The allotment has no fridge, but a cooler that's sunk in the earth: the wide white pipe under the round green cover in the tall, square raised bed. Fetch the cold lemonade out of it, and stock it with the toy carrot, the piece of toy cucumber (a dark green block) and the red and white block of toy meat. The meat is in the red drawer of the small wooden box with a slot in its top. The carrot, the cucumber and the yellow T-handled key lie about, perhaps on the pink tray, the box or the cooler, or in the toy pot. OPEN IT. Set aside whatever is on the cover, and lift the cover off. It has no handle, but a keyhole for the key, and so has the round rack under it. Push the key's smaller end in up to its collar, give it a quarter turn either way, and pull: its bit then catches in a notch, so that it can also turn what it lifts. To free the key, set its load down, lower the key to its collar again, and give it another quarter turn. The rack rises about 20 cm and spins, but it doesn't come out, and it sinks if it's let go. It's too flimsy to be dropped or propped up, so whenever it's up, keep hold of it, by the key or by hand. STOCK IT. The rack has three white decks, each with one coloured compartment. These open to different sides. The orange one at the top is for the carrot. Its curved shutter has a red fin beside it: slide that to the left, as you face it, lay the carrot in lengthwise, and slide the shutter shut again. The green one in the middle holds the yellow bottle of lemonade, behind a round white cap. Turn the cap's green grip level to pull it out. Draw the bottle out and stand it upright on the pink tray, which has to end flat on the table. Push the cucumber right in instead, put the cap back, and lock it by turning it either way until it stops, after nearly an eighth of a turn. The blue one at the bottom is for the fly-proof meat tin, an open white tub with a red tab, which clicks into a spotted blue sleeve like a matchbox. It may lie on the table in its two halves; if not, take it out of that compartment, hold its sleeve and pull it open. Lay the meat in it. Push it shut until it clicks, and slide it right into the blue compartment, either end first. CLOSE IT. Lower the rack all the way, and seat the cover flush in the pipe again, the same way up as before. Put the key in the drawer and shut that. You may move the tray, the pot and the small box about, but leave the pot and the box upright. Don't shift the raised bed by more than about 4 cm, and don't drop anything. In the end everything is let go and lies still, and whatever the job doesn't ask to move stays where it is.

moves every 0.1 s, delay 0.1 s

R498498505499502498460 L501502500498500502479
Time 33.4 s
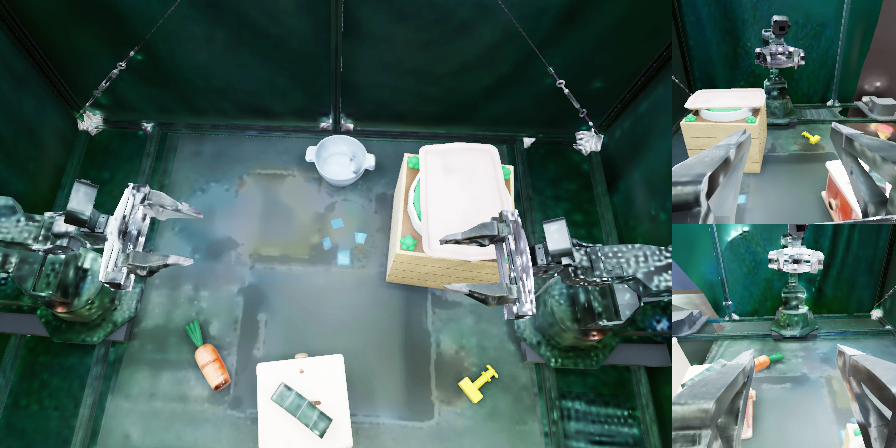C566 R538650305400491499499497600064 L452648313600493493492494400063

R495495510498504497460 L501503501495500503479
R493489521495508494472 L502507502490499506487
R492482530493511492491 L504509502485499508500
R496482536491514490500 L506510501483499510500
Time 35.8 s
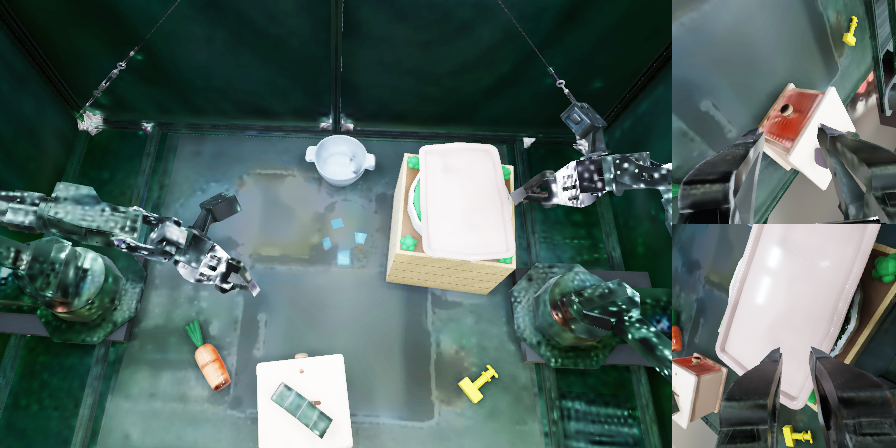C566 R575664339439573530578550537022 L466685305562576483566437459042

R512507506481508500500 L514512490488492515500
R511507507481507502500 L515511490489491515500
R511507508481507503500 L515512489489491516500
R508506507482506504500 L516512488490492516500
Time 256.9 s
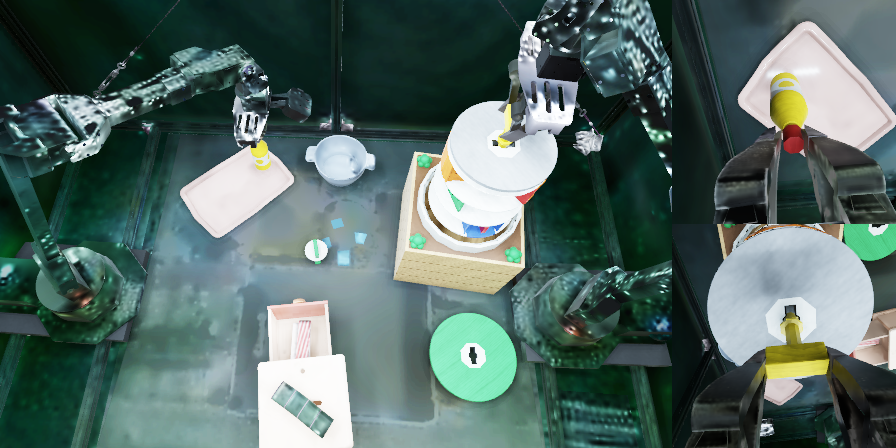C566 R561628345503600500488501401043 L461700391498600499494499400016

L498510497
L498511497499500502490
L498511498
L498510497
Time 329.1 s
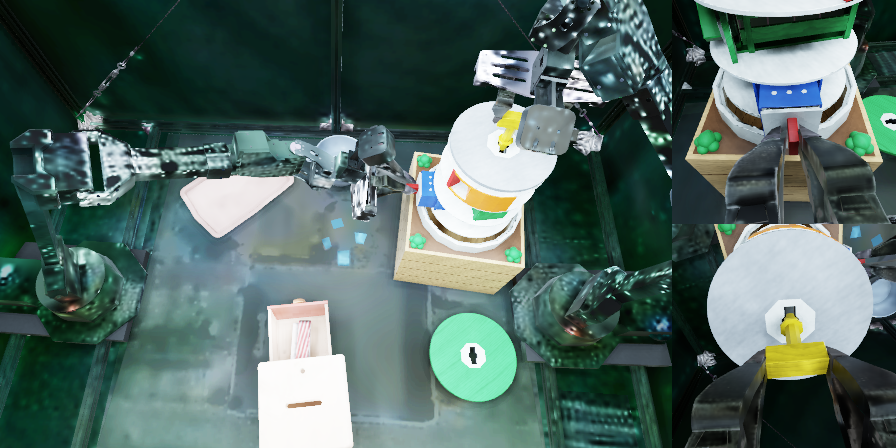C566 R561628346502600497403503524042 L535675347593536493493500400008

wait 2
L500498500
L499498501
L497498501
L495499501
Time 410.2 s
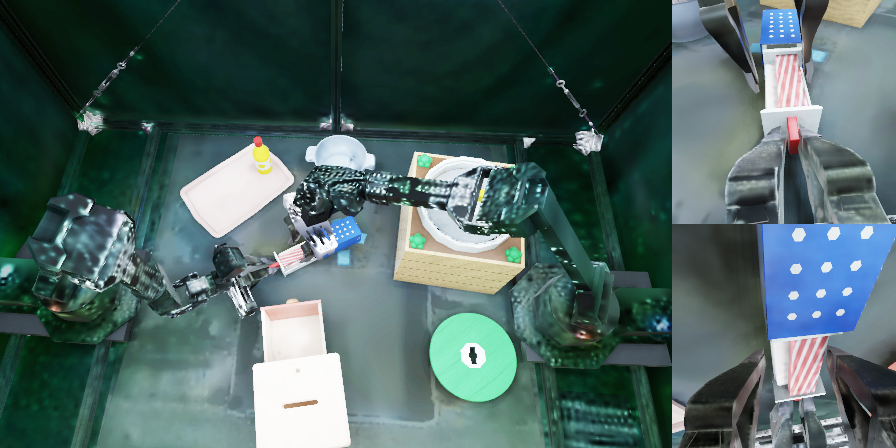C566 R483726337483596480550491414048 L470726329584535542545500411008

R497497497
R498498499
R497497499
R498498499
R498498498
R498498499
R499499499
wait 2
R500495499
R500492499
R500481500
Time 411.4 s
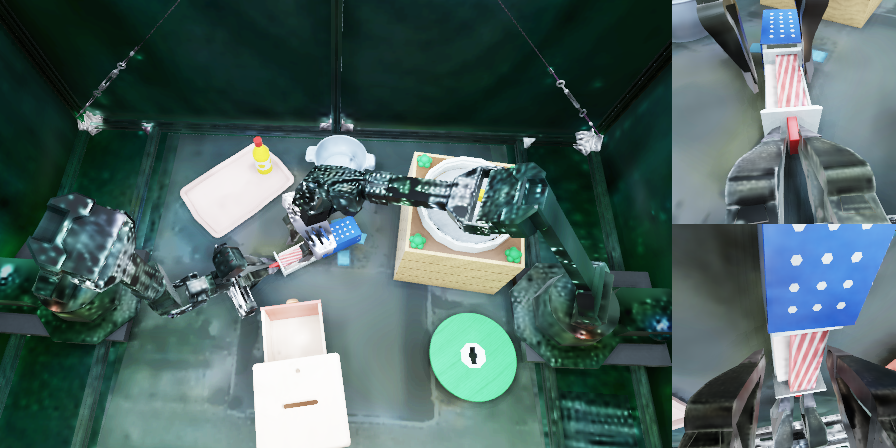C566 R483725337483596480550491414048 L470726329584535542545500411008

R500472501
R506466505503500500500
R513466509506501499500
R525475515508502495515
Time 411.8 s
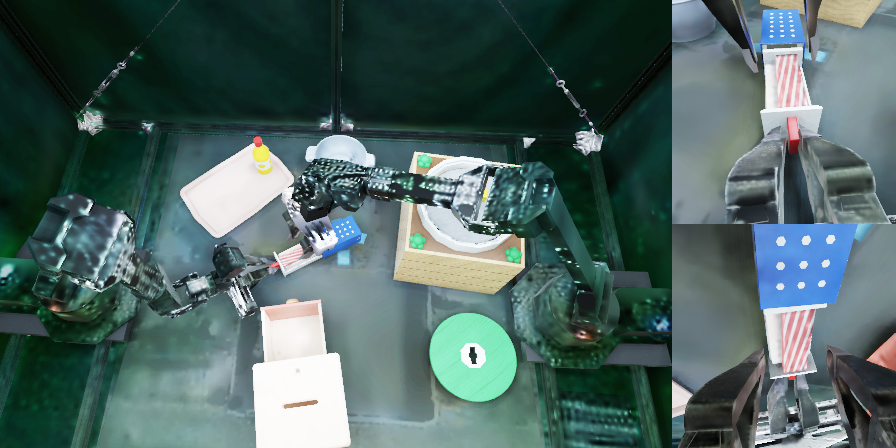C566 R484718337484597481549491414048 L470726329584535542545500411008

R533485518509502493515
R531492517508502493509
R528493516508502494500
R527495517507503494500
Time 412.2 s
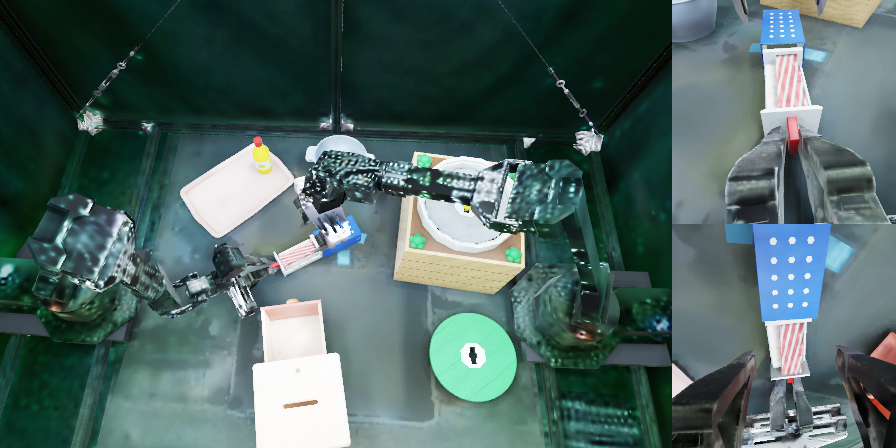C566 R492713341490599490548496412062 L470726329584535542545500411008

R524496515506503494500
R521496513505502495500
R518497511504501497500
R515498509503502497500
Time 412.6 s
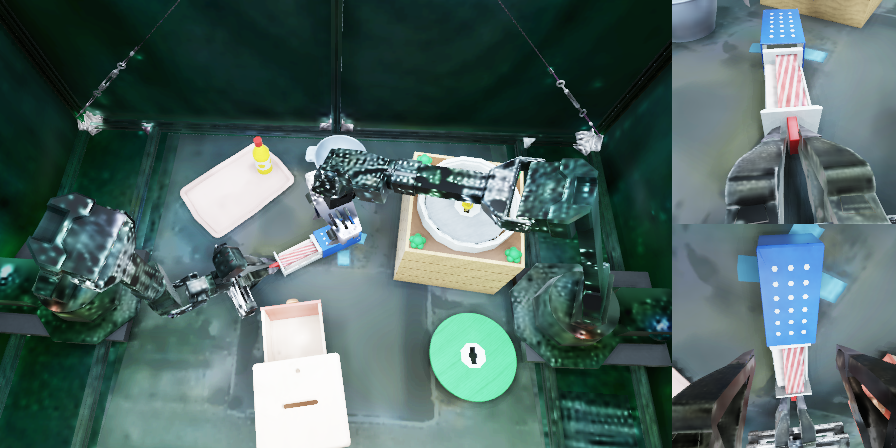C566 R498712344496600496546498411063 L470726329584535542545500411008

R513498509503502498500
R512498508503501498500
R513498508503501497500
R513498508503502497500
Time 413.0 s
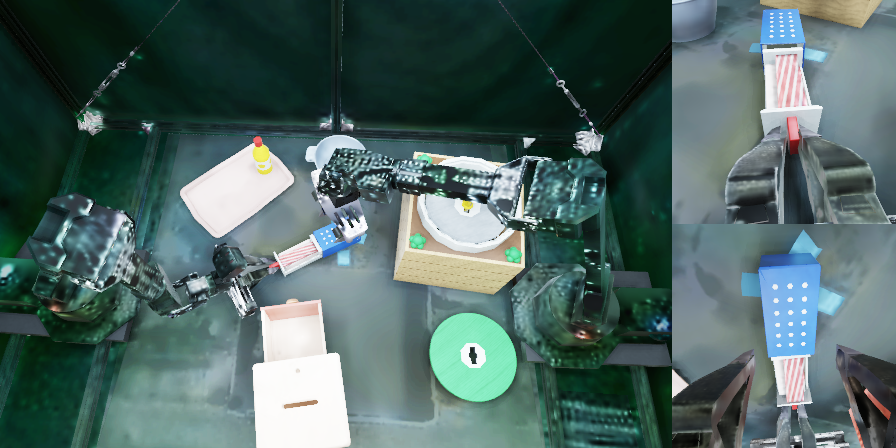C566 R501712345499600499545500411063 L470726329584535542545500411008

R512498508502502498500
R509498506
R507499506
R506500505
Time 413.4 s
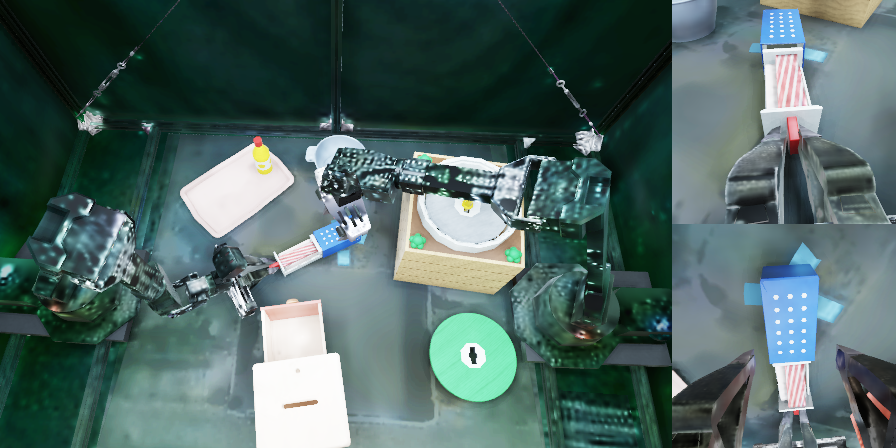C566 R503711346500600501544501410063 L470726329584535542545500411008

R505499505
R505500505
R506500505
R504499503
R503500502
hold
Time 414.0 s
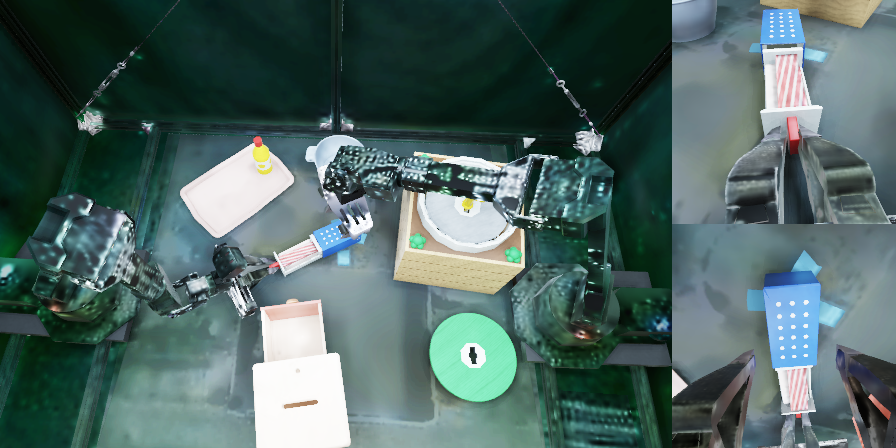C566 R504711347501600501544501410063 L470726329584535542545500411008

hold
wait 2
R499504500
R499508500
R499517500500500499500
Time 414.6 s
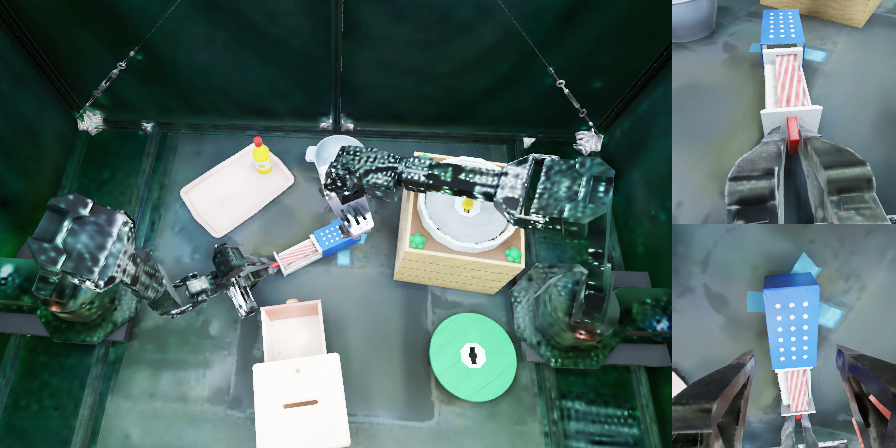C566 R504712347500600501544501410063 L470726329584535542545500411008

R499524499
R500523499
R500522498
R501521499
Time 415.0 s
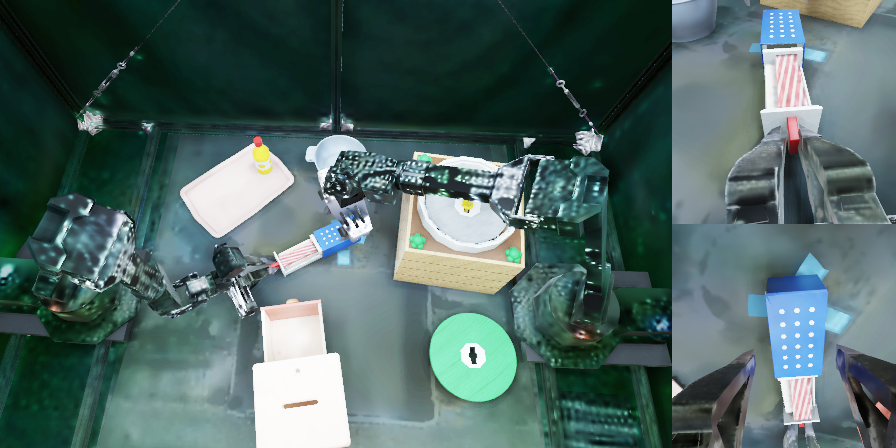C566 R504716348500600502544502410063 L470726329584535542545500411008

R501521498
R501519497
R502518498
R502517498
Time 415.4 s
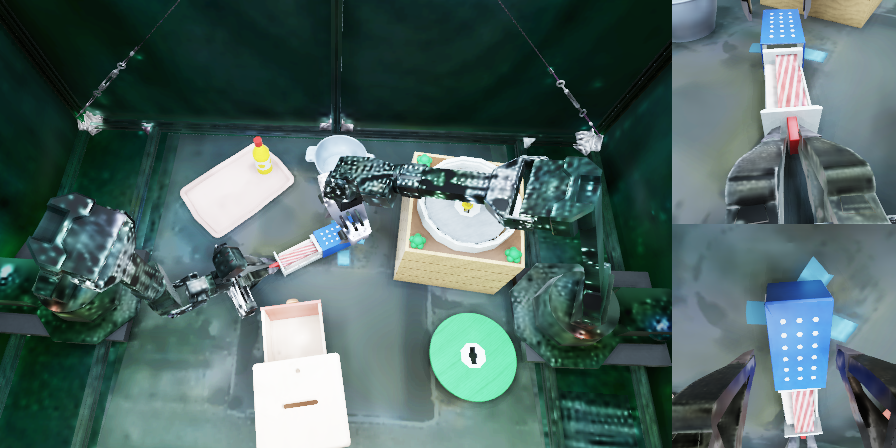C566 R504720348500600502544502410063 L470726329584535542545500411008

R501517497
R501515498
R501515498
R502513497
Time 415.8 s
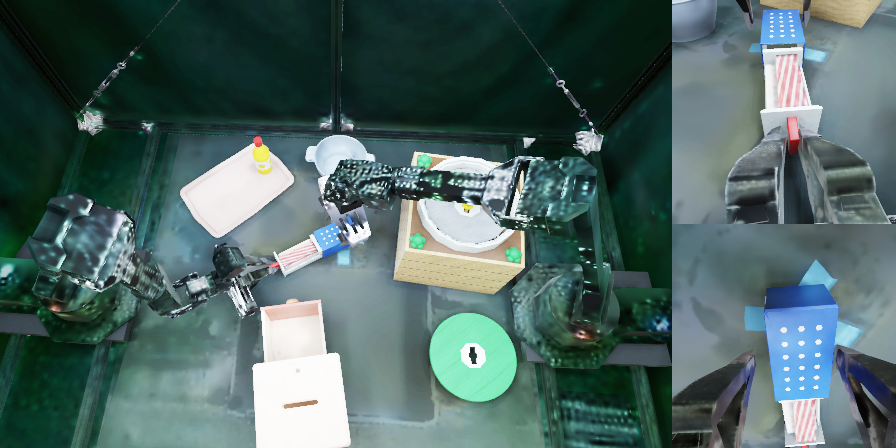C566 R504722348500600502544502410063 L470726329584535542545500411008

R502510497
R501509498
R501509498
R502509497
